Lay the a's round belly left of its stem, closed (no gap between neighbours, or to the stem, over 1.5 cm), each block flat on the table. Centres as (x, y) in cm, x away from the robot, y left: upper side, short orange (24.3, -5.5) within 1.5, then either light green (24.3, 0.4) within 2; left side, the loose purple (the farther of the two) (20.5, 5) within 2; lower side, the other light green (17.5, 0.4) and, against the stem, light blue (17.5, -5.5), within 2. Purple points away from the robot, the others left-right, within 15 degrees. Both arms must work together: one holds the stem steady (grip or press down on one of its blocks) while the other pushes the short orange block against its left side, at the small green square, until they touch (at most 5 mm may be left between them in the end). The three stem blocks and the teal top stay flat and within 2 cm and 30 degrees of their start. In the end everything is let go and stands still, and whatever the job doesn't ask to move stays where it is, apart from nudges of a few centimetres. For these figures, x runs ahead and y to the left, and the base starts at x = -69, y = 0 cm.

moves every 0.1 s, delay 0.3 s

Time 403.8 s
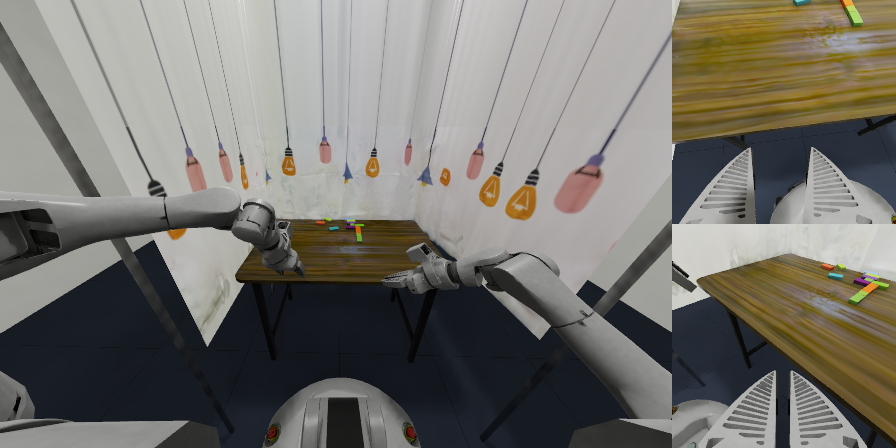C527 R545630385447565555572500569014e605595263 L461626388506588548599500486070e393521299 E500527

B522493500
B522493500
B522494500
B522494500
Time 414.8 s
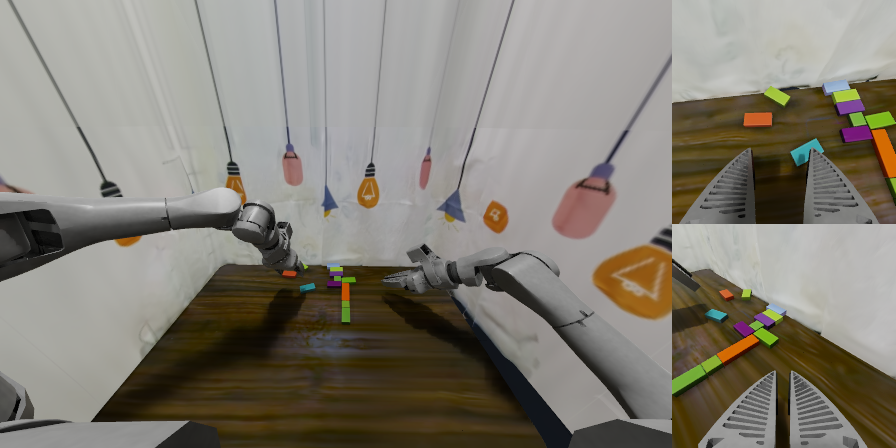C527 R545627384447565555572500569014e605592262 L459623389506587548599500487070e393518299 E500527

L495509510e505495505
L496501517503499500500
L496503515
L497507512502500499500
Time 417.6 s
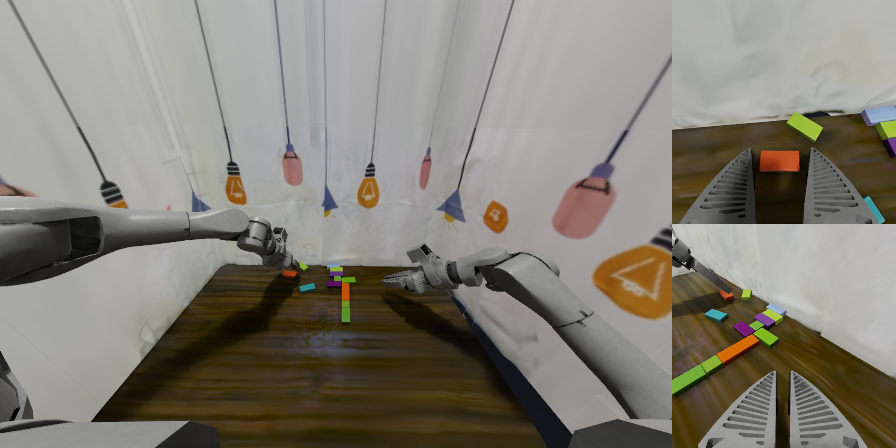C527 R545627384447565555572500569014e605592262 L450636411506582556599500490070e399522306 E500527

L500502498
L500502499
L500502499
L500502499
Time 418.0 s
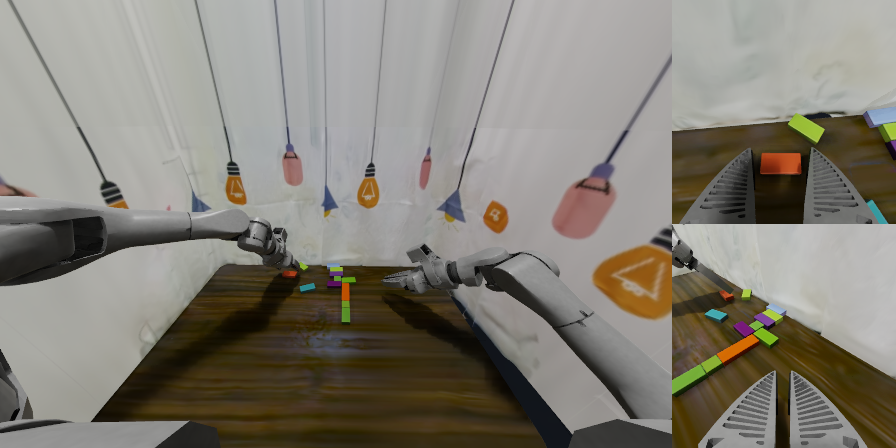C527 R545627384447565555572500569014e605592262 L450637412506582556599500490070e400522306 E500527

hold
L500502499
L500504499
L500505500
L501505501
L501504501
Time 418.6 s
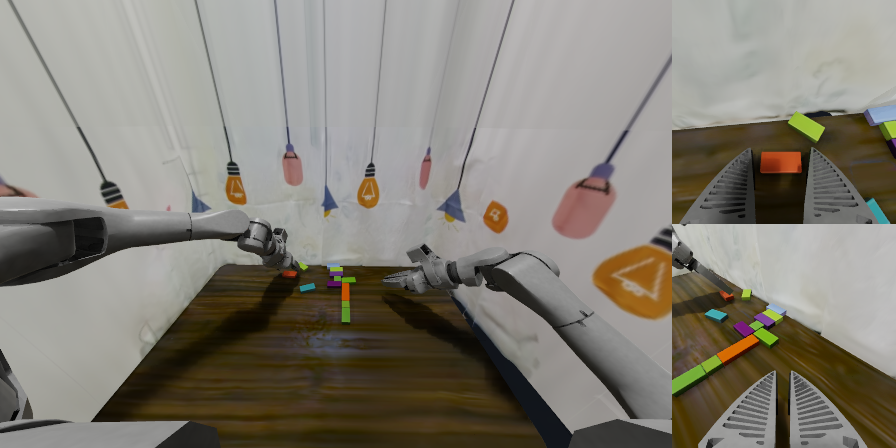C527 R545627384447565555572500569014e605592262 L450638411506583556599500489070e400523307 E500527

L500502501
L500502502
L500503502
L500504501
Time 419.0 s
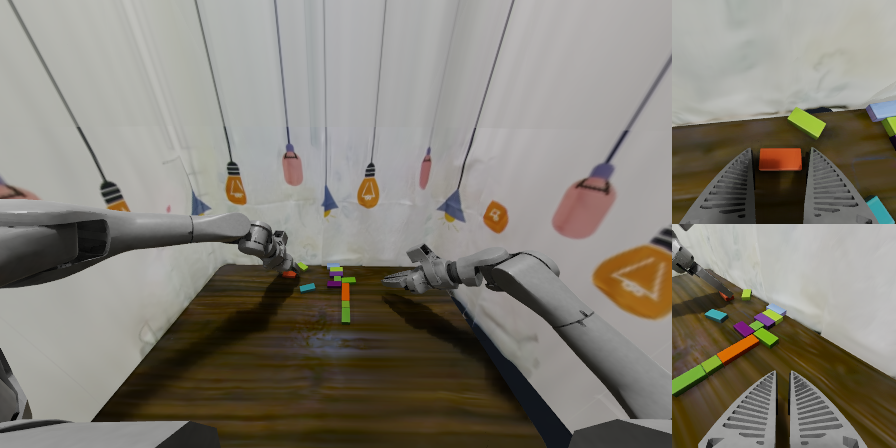C527 R545627384447565555572500569014e605592262 L450640411506583556599500489070e400524307 E500527

L500504502
L501503502
L501503502
L500502502
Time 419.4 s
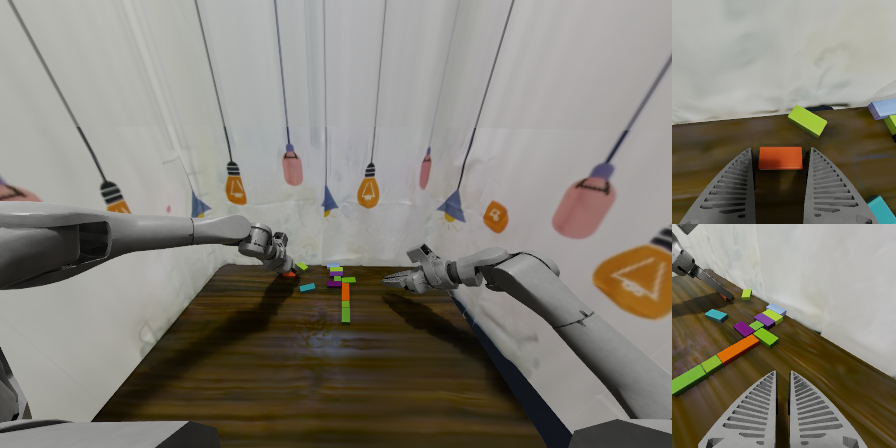C527 R545627384447565555572500569014e605592262 L450642411506583556599500489070e400524307 E500527

hold
L500499502
L501498502
L501498502
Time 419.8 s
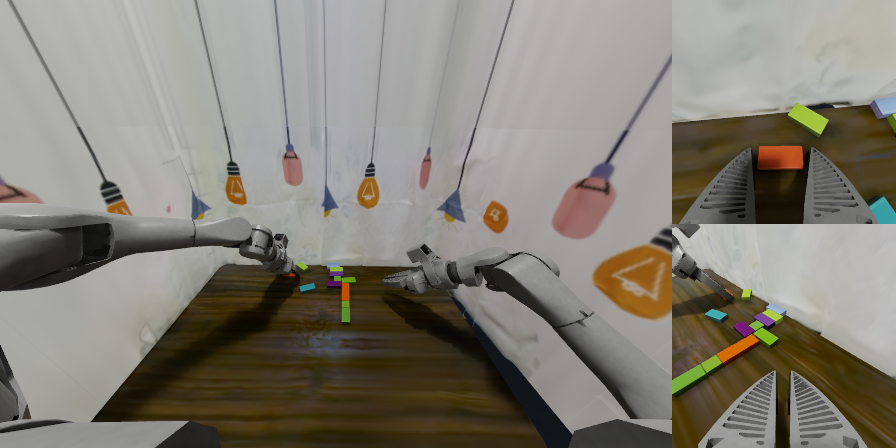C527 R545627384447565555572500569014e605592262 L450643411506583556599500489070e401525307 E500527

hold
hold
L500499500501500500478
L500500500501500500478
L498501499500500500490
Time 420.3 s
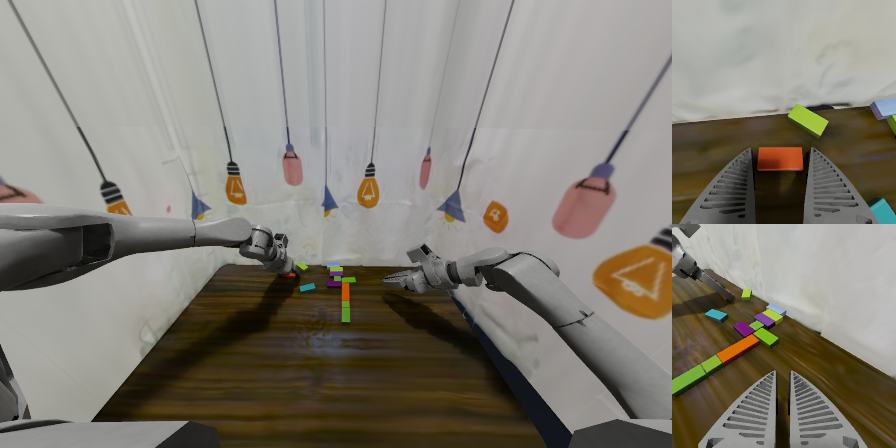C527 R545627384447565555572500569014e605592262 L450643412506583556599500489070e401525307 E500527

L498501499500500500493
L499501499500500500493
L500501499500500500493
L500495499
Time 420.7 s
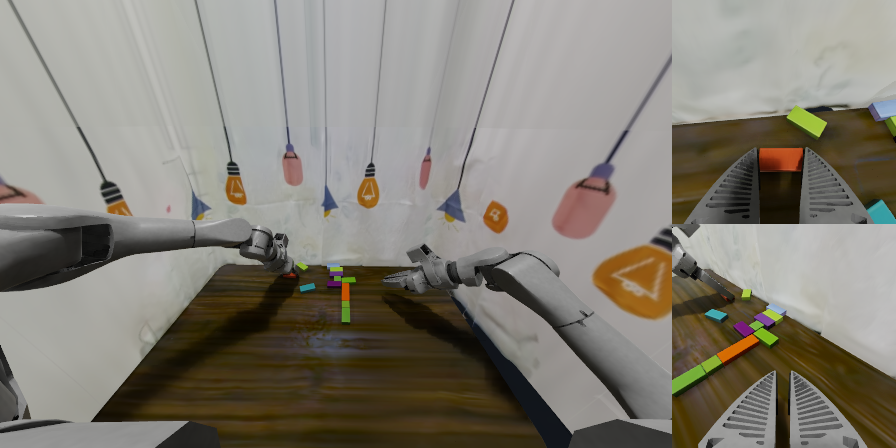C527 R545627384447565555572500569014e605592262 L450642412506582557599500489056e401525307 E500527

L500488499
L500484500
L500484502
R495501499500499500500 L503486498
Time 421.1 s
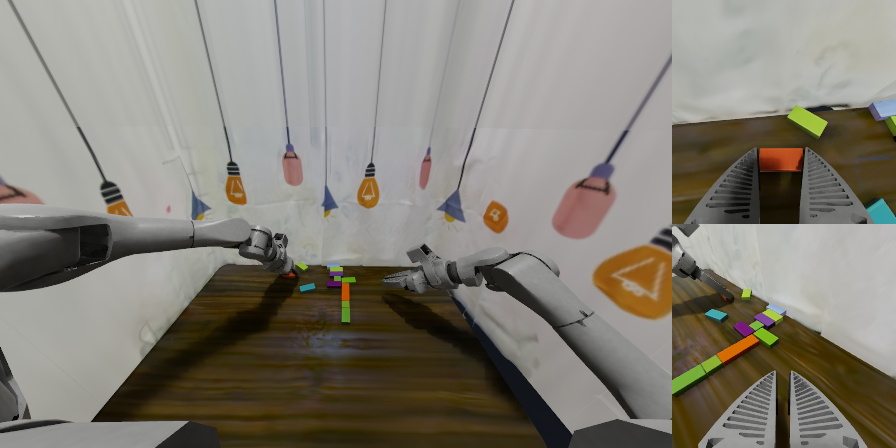C527 R545627384447565555572500569014e605592262 L450642411506582556599500489056e400525307 E500527

R489503498500497500500 L507487495
R486503497500497500500 L509487493
R488502498501497500500 L509487494
R490502498 L507489496
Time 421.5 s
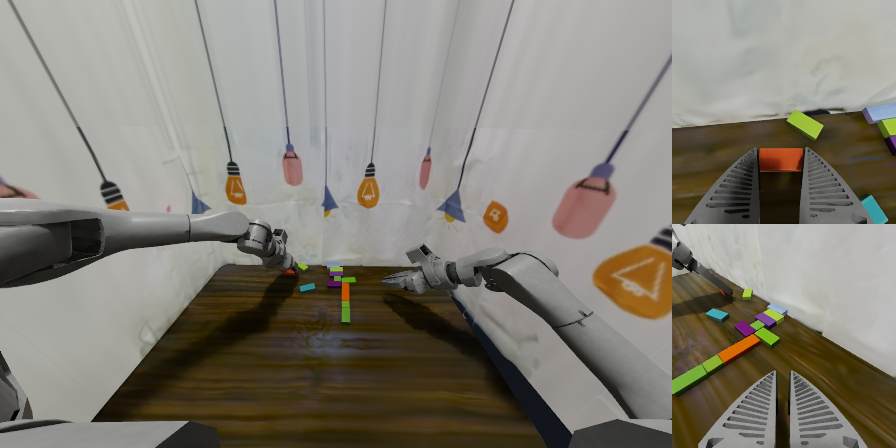C527 R542627384446565554571501571014e604592262 L451637410506582556599500489056e399522306 E500527

R491501499500498499500 L508492495501499500490
R491502498500498499500e502497504 L510495493
R492500499500498500500 L513497491500498499504
R491501498500498500500 L512498491
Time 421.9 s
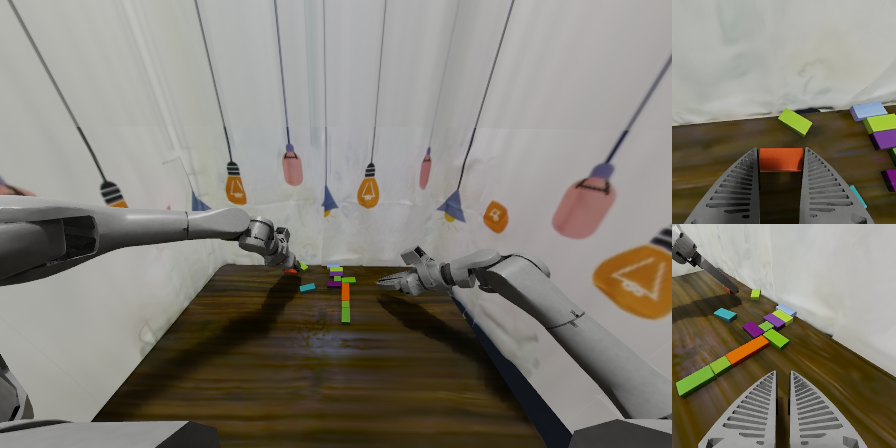C527 R538629382444565552568501573014e604592263 L454634407506582556599501489056e398522305 E500527

R491501499500498500500 L513497491501499499490
R491501499500498500500 L513497491
R492501499500498500500 L512498491500499500504
R491501499500498500500 L511498491
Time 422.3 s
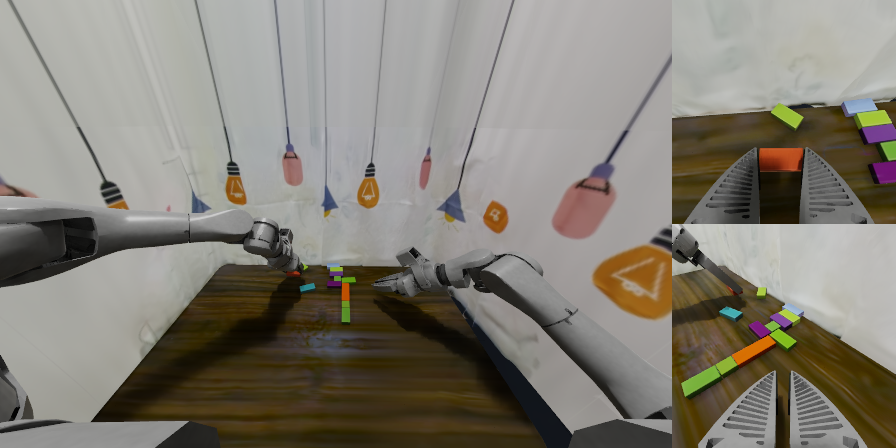C527 R535629382443565550567500574014e604592264 L458633404505582556600500491056e398522305 E500527

R491502499500498500500 L514498491500499499490
R491501499501498500500 L514498491
R491501498501498500500 L513498491501499500504e505495504
R491502498500498500500 L513498491e506493505
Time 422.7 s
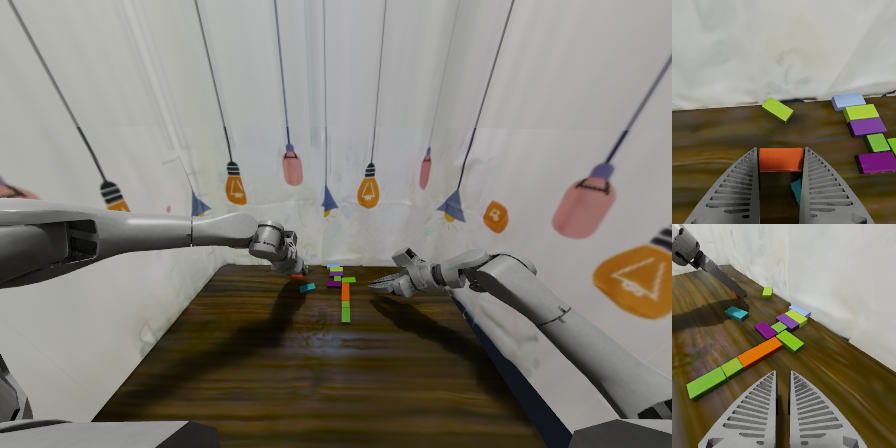C527 R532630381442565549565500576014e604592265 L462633400504583556600500492056e399522305 E500527

R490501498500498499500 L515493494501500499490
R491501499500498499500 L514493494
R491501499500498500500 L512497491500499500504
R491501499500498500500 L512498490
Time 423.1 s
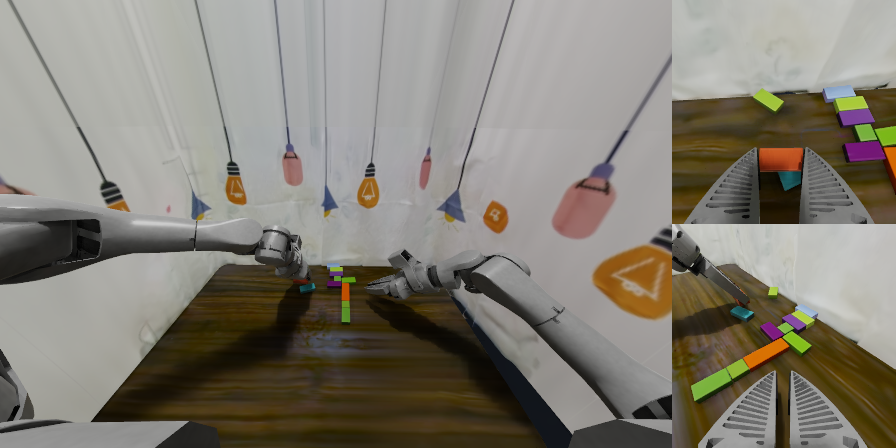C527 R529631380441565547563500578014e603592265 L466634395504582556600500493056e400522307 E500527

R491501498500498500500 L514499490500499499490
R491501499500498500500 L514499490e509491507
R491502499500498500500 L513499490500499500504e511488508
R491501499500498500500 L515491495
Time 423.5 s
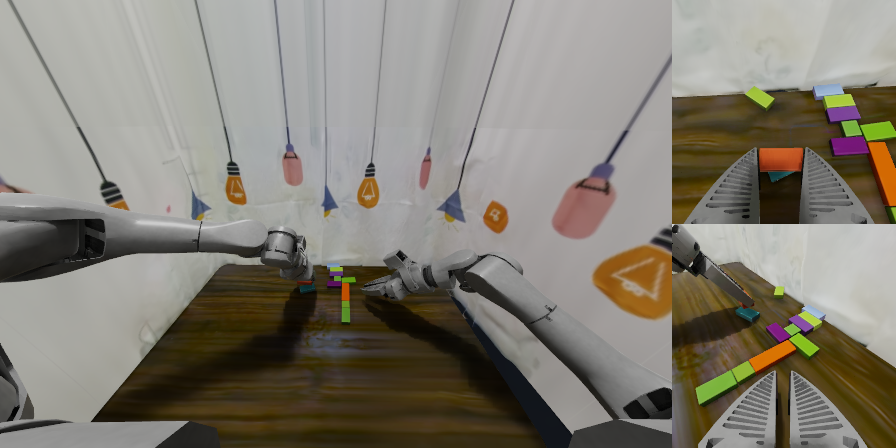C527 R525632379440566546561500580014e603592267 L471633392503582557600500493056e401522308 E500527

R491501498500498500500 L514493494502500499490
R491501499501498500500 L513499490
R491501499501498500500 L512501490500499500504e513490509
R490502498500497500500 L512501490e517486511
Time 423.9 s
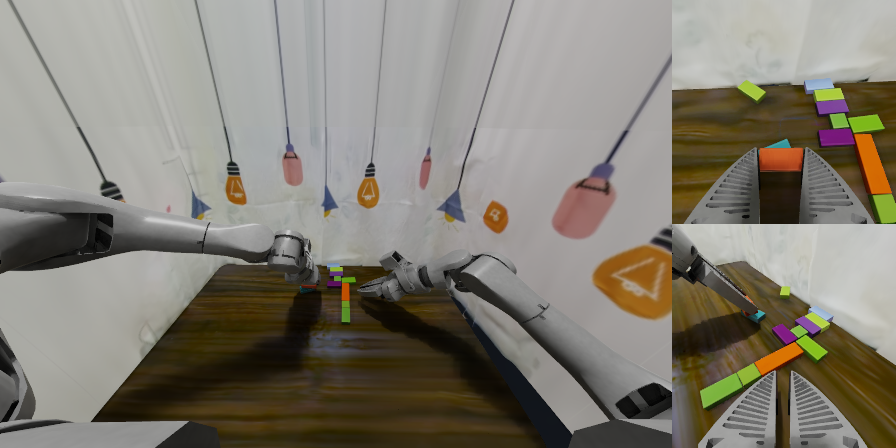C527 R522633378439566544558500581014e602592268 L476633387503582557600500494056e405519311 E500527

R491502498 L516493496502499499490
R492500500500498500500 L515495495
R491501499 L513499492500499500504
R492501499500498500500 L512498493e520485509
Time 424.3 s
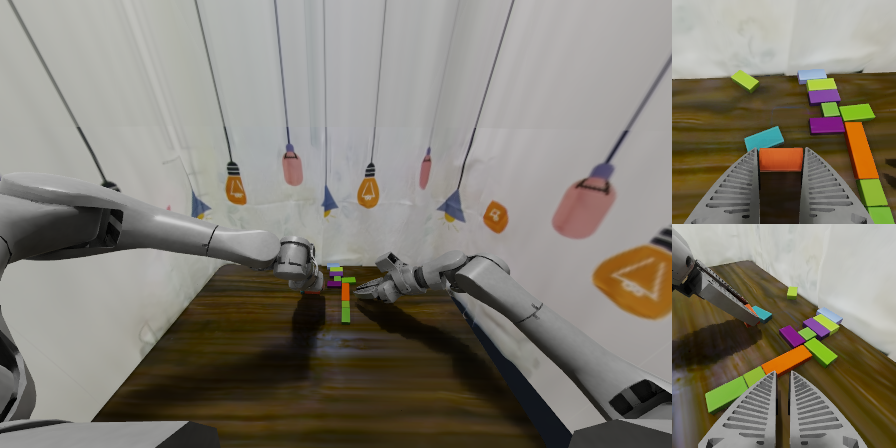C527 R518634377438566542556500583014e601592269 L480634383503582557600500496056e410517314 E500527

R494501499 L510496497502500500490
R495500501 L510496497
R494501500501499499500 L509499495501500499504e516489506
R494501499 L509499496e518487506
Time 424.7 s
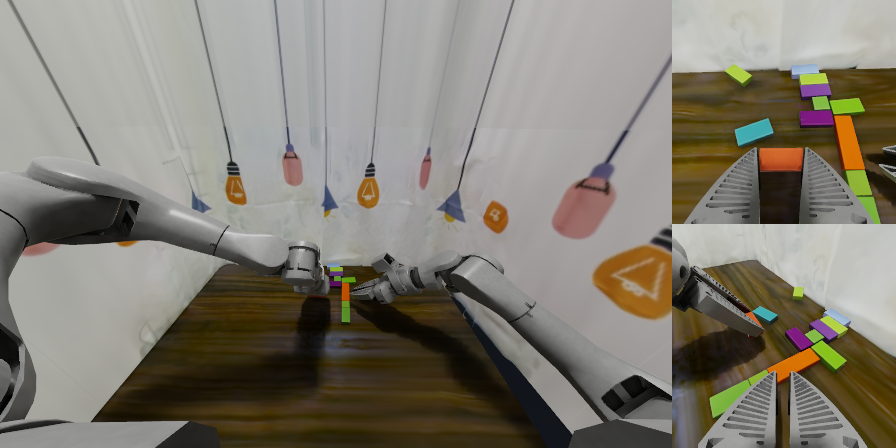C527 R515634377437566540554500584014e600592270 L484635380502583556600500497056e415513317 E500527

R495500500500499500500 L511496499
R495500500 L510498497501500500490
R496501500 L507501495e517490505
R495501499500499500500 L506501495500499500504e520486504
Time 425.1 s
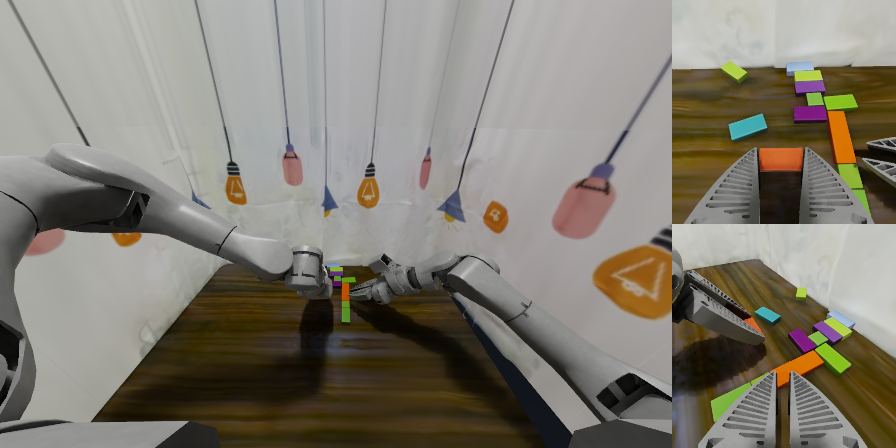C527 R513635376437567540553500585014e600593271 L486636378502582557600500497056e421510319 E500527

R496501499 L508496500
R497500500 L508496500
R497500500500499500500 L506499497500500499490e516488502
R497500500 L505500496e520485502
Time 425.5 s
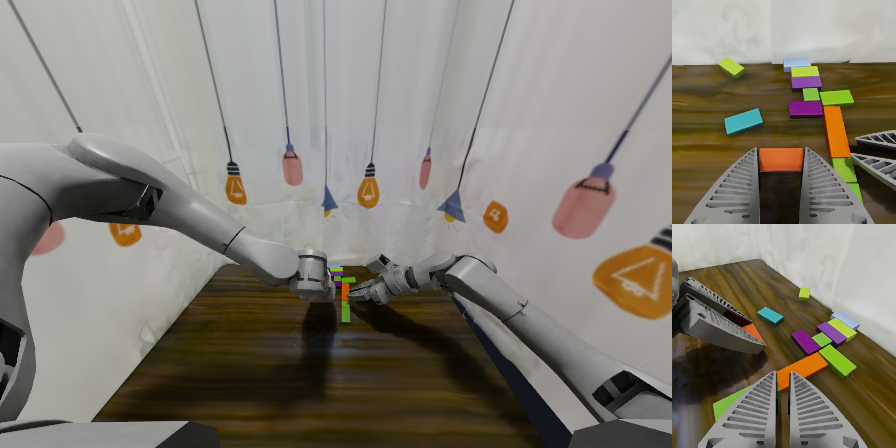C527 R512635376436567539552500585014e599593271 L488637376501582557600500498056e426508320 E500527

R497500500 L508495501501501500504
R496501499501499500500 L507497500
R496501499 L505499498
R497501499500499500500 L505499498501499499490e521488501
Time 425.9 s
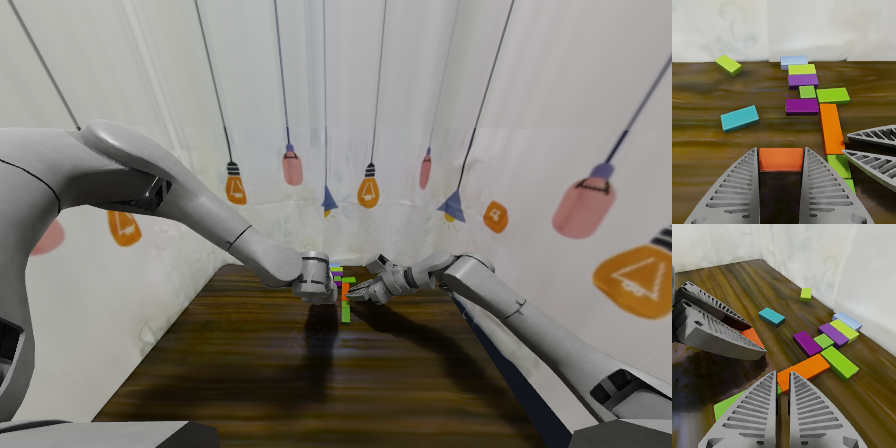C527 R511635376436567538551500586014e599593272 L489637374501582557600500497056e431505321 E500527

R497501499 L505500497e526485500
R497500500 L508496501501501500504
R497501499500499500500 L507497499
R498501500 L504499499e512494499
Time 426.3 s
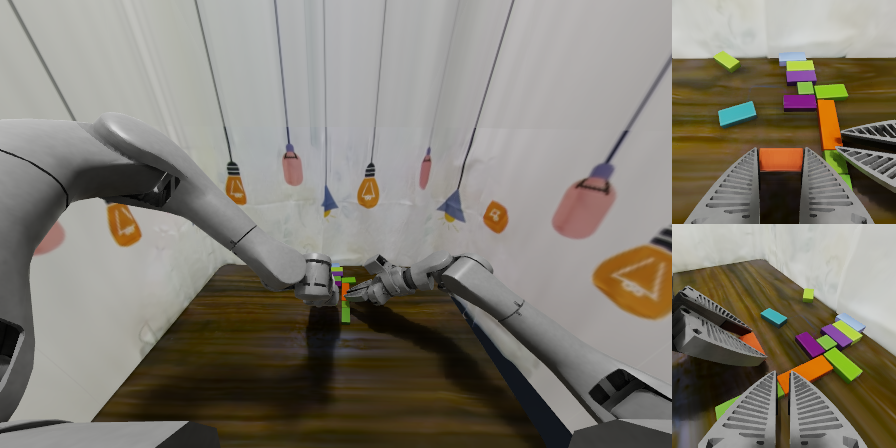C527 R510635376436566538550500586014e599593272 L490638373501583556600500498056e436502322 E500527

L503499500501500500490e511494499
L503496502
L502498501500500499504
L501498501
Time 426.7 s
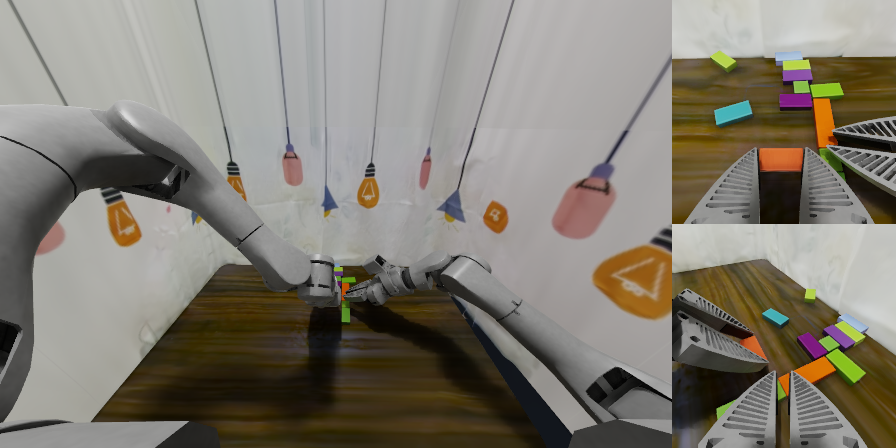C527 R509636376435567537550500587014e598593272 L491638372501583556600500498056e440500322 E500527

L501498501
L501499500500500500490
hold
L501500500500500500504
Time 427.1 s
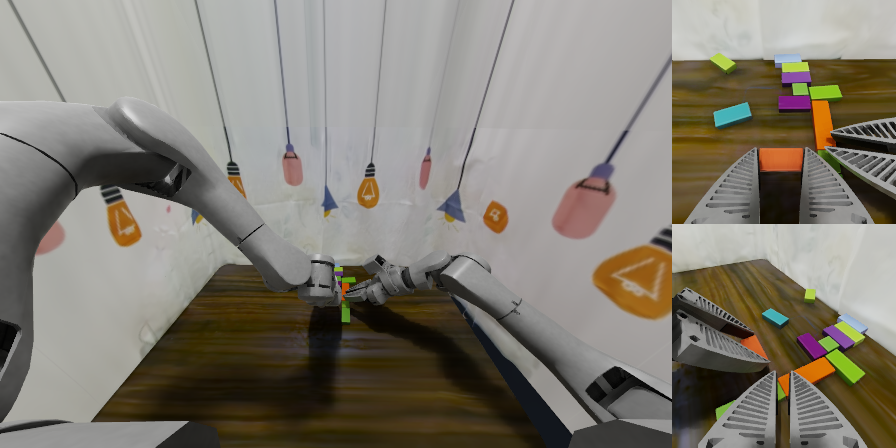C527 R509636376435567537550500587014e598593272 L492638373501582557600500498056e441499322 E500527

R500502499 L500502500
R500504499 L500504500
R500506499 L500505500500500500490e515497500
R500506499 L500505500e518495499
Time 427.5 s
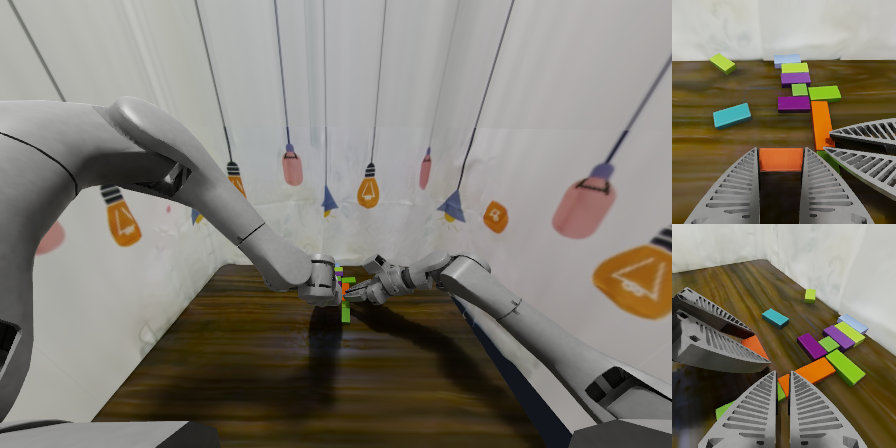C527 R509635376435566537550500587014e598593272 L492638373501582557600500498056e442499322 E500527

R500504499 L502500503502500500504
R500504499 L502502502
R501505500 L500504501
R501505500 L499505501e509499500
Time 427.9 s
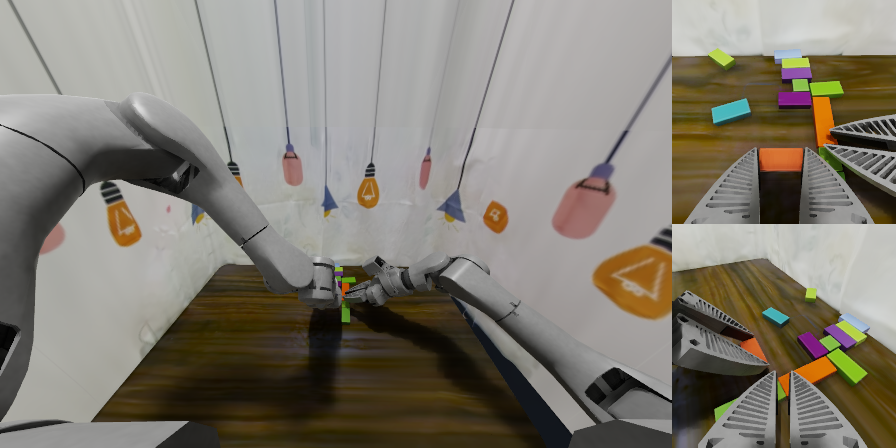C527 R509637376435566537549500587014e598593272 L492639373501582557600500498056e446499322 E500527

R501505500 L499505501500500500490e509499499
R500504499 L501502502
R501505500 L500502502500500500504
R501505500 L500504501
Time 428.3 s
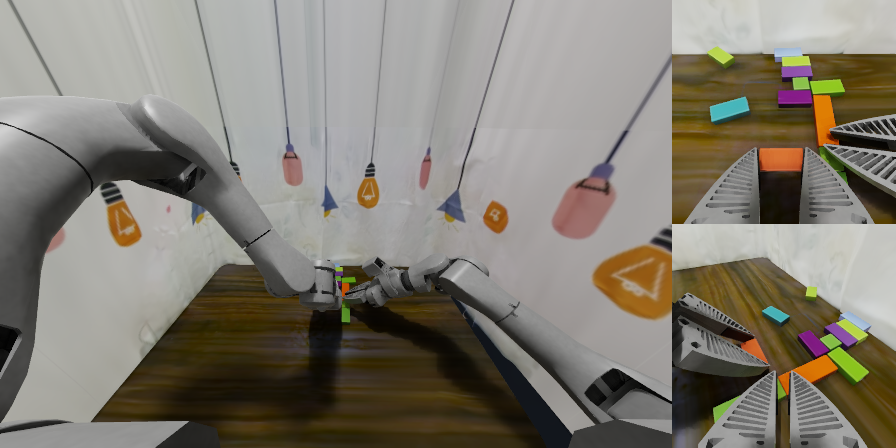C527 R509638376435566537549500587014e598593272 L492642372501582557600500498056e448499322 E500527

R501504500 L500504499
R501503500 L500503498
R501503500 L499501499500500500490
R501502499
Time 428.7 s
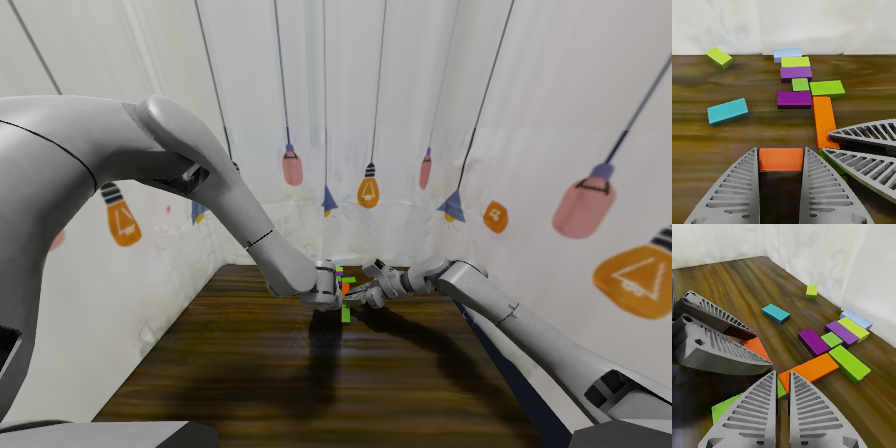C527 R509639376435566537549500587014e598593271 L492642373501582557600500498056e449499322 E500527

R501502499 L499501500500500500504
R501502499
R501502499
R501502499
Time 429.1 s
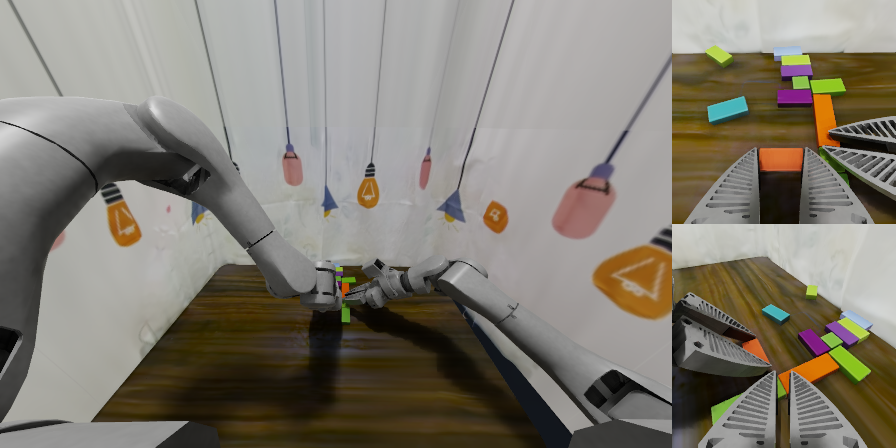C527 R509639376435566537549500587014e598593271 L492642373501582557600500498056e449500322 E500527

R501502499
R501502499 L500500500500500500490
R501502499
R501502499 L500500500500500500504
R501502499
R501502499 L500500500500500500514
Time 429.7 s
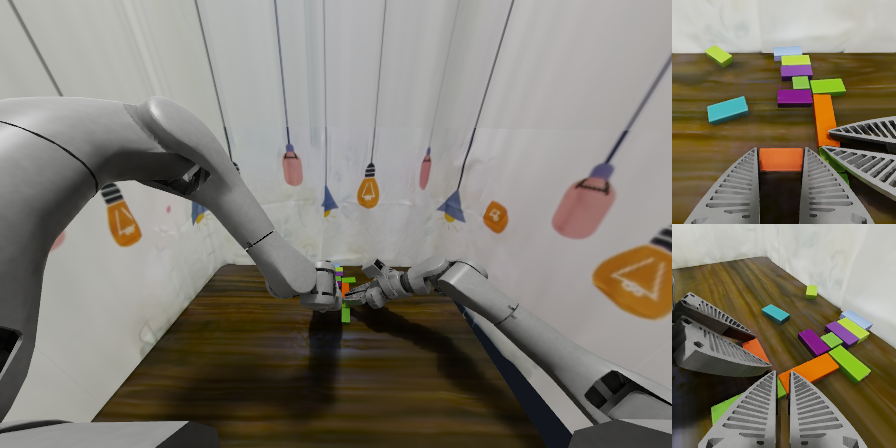C527 R509639376435566537549500587014e598593271 L492642373501582557600500498056e449500322 E500527

R501502499 L500500500500500500509
R501502499 L500500500500500500506
R501502499
R501502499
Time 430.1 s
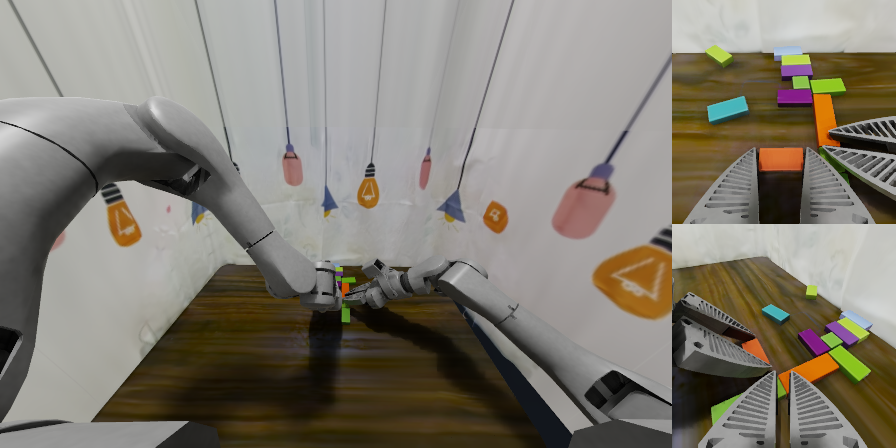C527 R509639376435566537549500587014e598593271 L492643373501582557600500498065e449500322 E500527

R501502499
R501502499 L501493500
R501502499 L501487500
R501502499 L500484500
R501502499 L498490500
R501502499 L492495500500502500500
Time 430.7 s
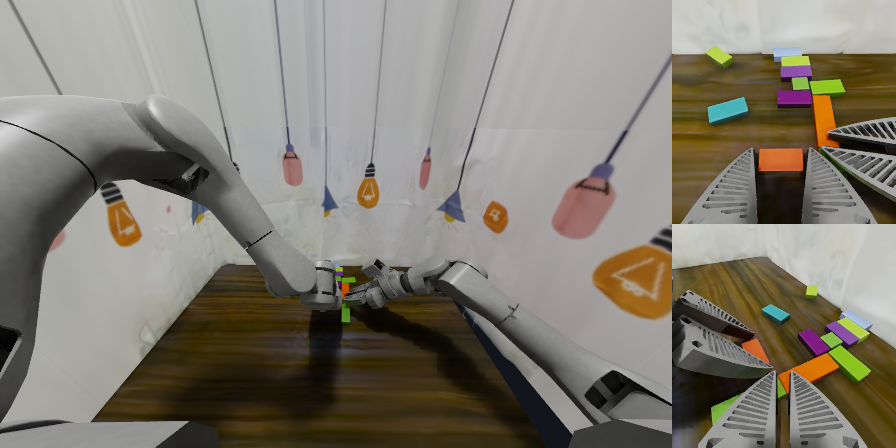C527 R509639376435566537549500587014e598593271 L493640373502582557600499498065e448498322 E500527

R501502499 L486499500500503500500
R501502499 L485499501500504500500
R501502499 L486499501500504500500
R501502499 L486499501500504500500
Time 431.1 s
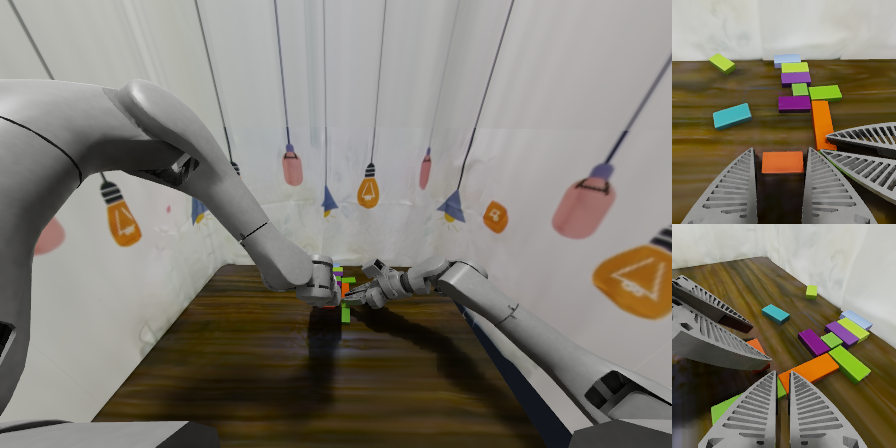C527 R509639376435566537549500587014e598593271 L491638373503582557600500496065e446495320 E500527

R501502499 L486499501500504500500
R501502499 L490498501
R501502499 L490498501500503500500
R501502499 L488499501500504500500
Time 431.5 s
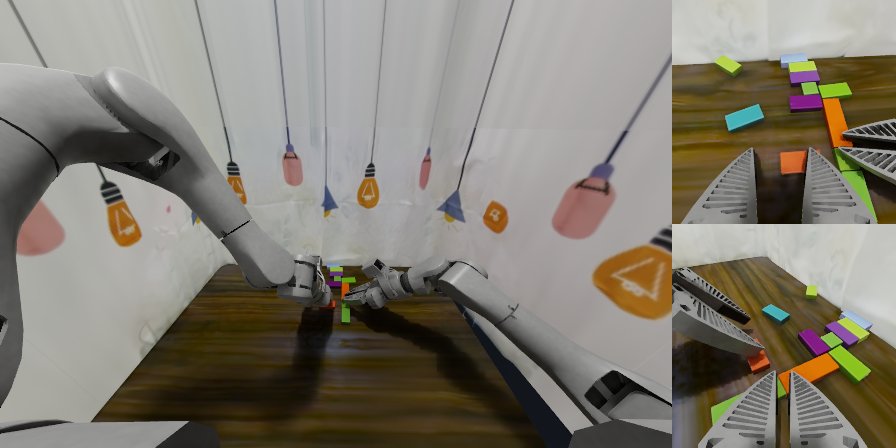C527 R509639376435566537549500587014e598593271 L485638374506582557600500491065e442493319 E500527

R501502499 L485499501500504500500
R501502499 L486499502500504500500
R501502499 L486499502500503500500e478500495
R501502499 L486498502500503500500e475501495
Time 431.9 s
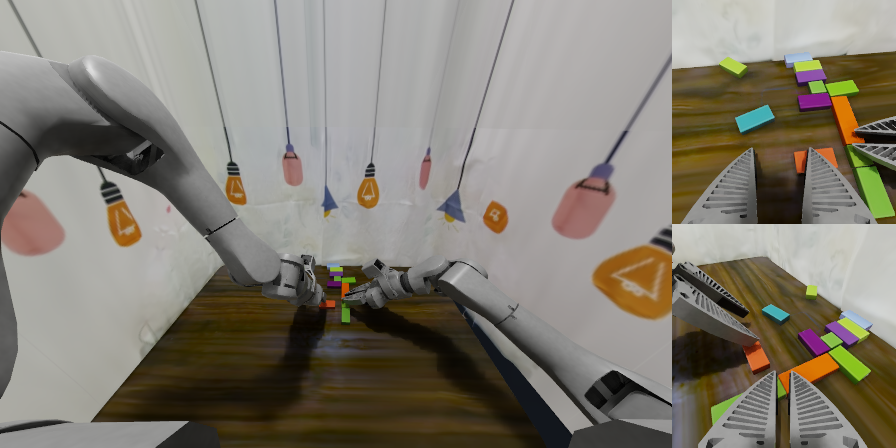C527 R509639376435566537549500587014e598593271 L480638374508582556599500486065e438491318 E500527

R501502499 L485500501500502500500
R501502499 L493504501
R501502499 L499508501
R501502499 L501509499e490513502
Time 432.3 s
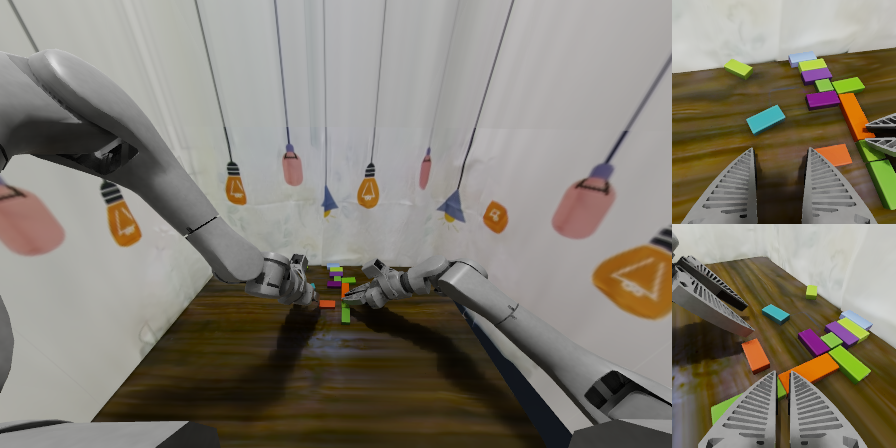C527 R509639376435566537549500587014e598593271 L474638374511582556598500481065e431491316 E500527

R501502499 L503508499e488514502
R501502499 L501509498
R501502499 L501507498
R501502499 L504503499
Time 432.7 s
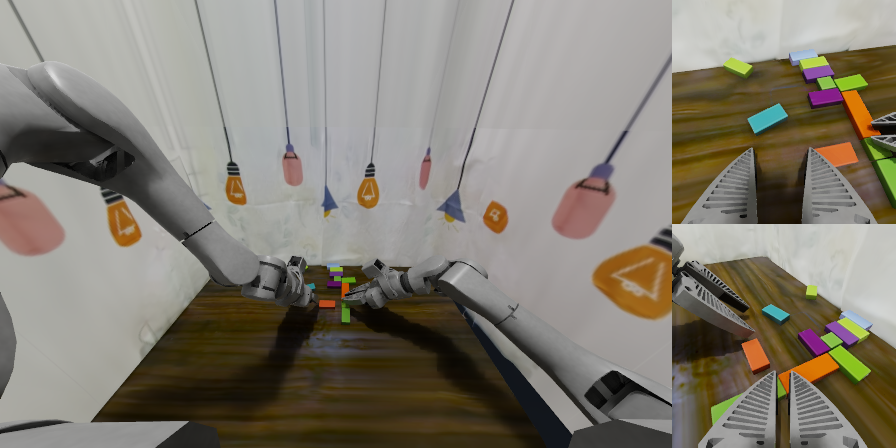C527 R509639376435566537549500587014e598593271 L474641375512582556598499480065e429494317 E500527

R501502499 L506501500e494507501
R501502499 L506500501e492507500
R501502499 L502502499
R501502499 L503501499
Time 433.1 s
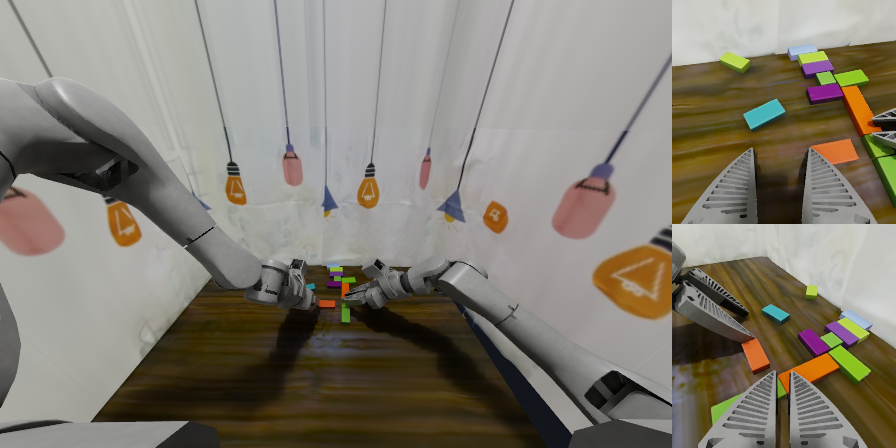C527 R509639376435566537549500587014e598593271 L476642375512582556598499480065e428497317 E500527

R501502499 L504501499
R501502499 L504501499
R501502499 L503501499e497505500
R501502499 L503500500e496505500
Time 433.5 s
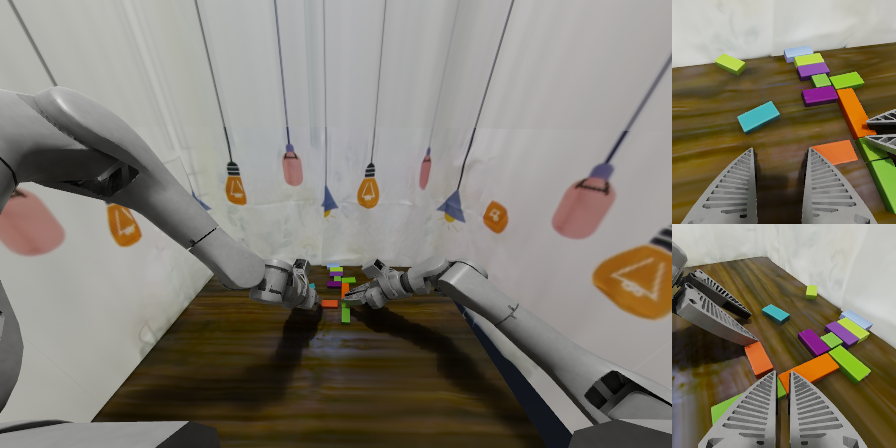C527 R509639376435566537549500587014e598593271 L478642375512582556598499480065e426499318 E500527

R501502499 L501501499
R501502499 L502501499
R501502499 L503500499
R501502499 L504500499
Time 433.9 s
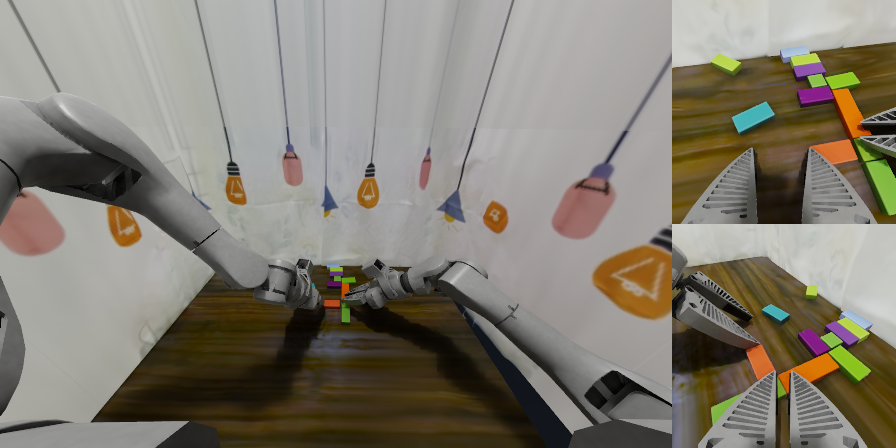C527 R509639376435566537549500587014e598593271 L479642375512582556598499480065e426500318 E500527

R501502499 L504501500
R501502499 L504501500
R501502499 L504500499
R501502499 L503500499
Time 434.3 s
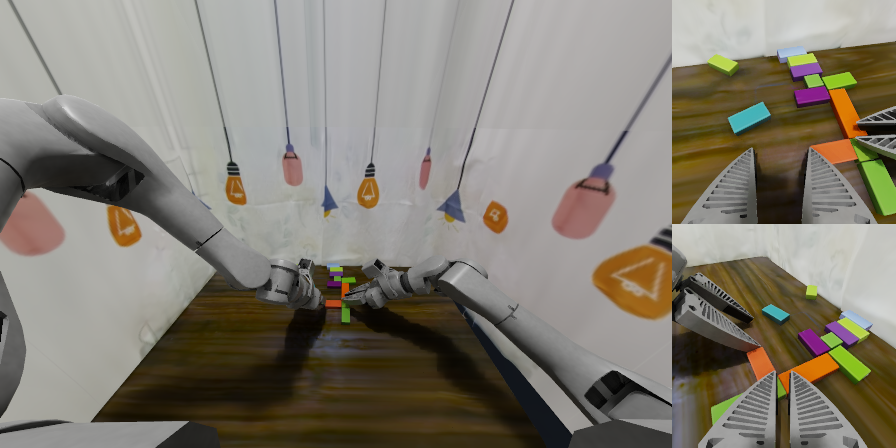C527 R509639376435566537549500587014e598593271 L481642375512582556598499480065e427500318 E500527

R501502499 L503500499
R501502499 L502500499
R501502499 L502500499
R501502499 L502500499
R501502499 L502500499
R501502499 L502500499
R501502499 L502500499
R501502499 L502500499
R501502499 L502500499
R501502499 L502499499
R501502499 L502499499
R501502499 L502500499
R501502499 L500494499
R501502499 L499488499
R501502499 L498484500
R501502499 L497487500
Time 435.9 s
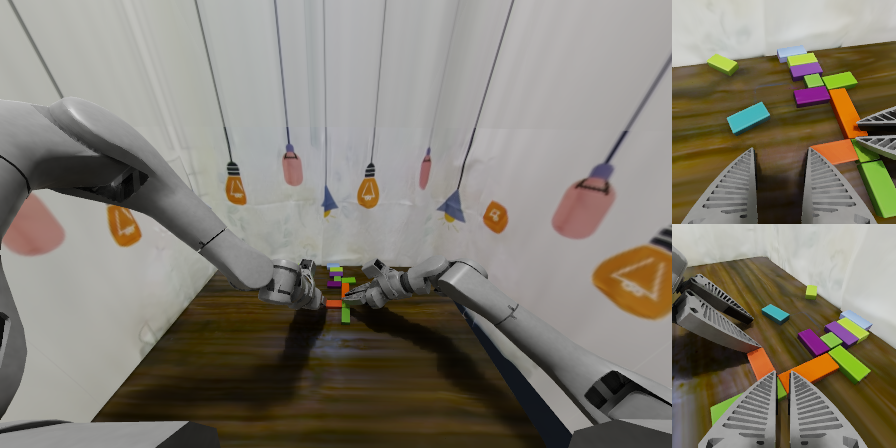C527 R509639376435566537549499587014e598593271 L481642375511582556598500481064e427499318 E500527

R500500499 L498491506500499501508
R499498500 L501495511499498501507
R499496500 L503495514
R498495500 L501496511500498500500
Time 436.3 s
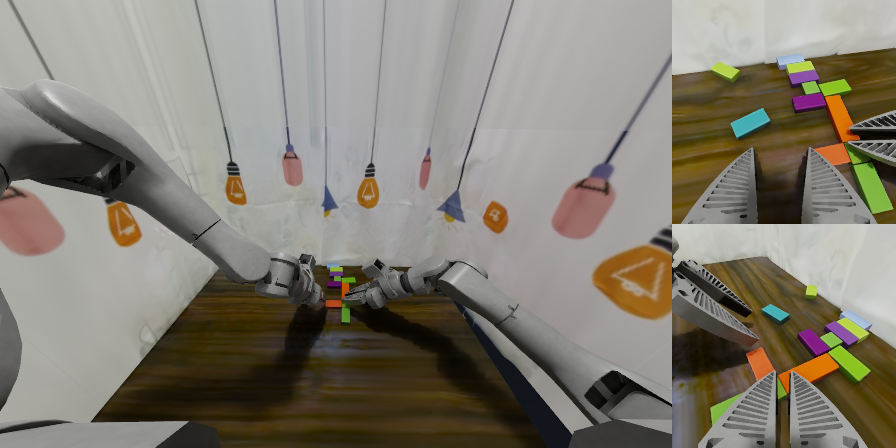C527 R509639376435566537549499587014e598593271 L481637375511582556598499481067e426496317 E500527

R498494500 L502498511
R498493500 L503500512500498501500
R498493500 L504501513
R498492500 L503502513500498501500
